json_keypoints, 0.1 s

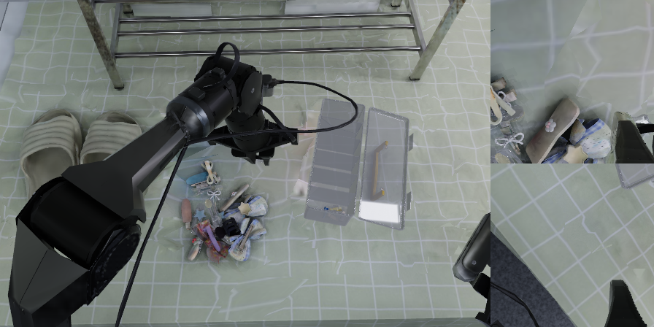R 153 -271 161, 39 12 -91, 78 -57 26, 30. L 360 21 97, 3 -20 -98, -11 -97 20, 20. Camera 9 49 761, 45 0 -89, -1 -100 0
{"right": {"points": [106.1, -286.1, 270.5, 133.5, -257.1, 154.5, 172.9, -285.7, 167.6]}, "left": {"points": [355.7, 45.4, 214.4, 357.3, 1.6, 100.9, 361.8, 40.2, 93.0]}}

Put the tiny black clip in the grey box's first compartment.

{"right": {"points": [106.2, -286.1, 270.4, 133.7, -257.2, 154.4, 173.0, -285.8, 167.5]}, "left": {"points": [340.6, 8.0, 221.4, 340.1, -37.2, 108.9, 345.2, -3.9, 100.8]}}
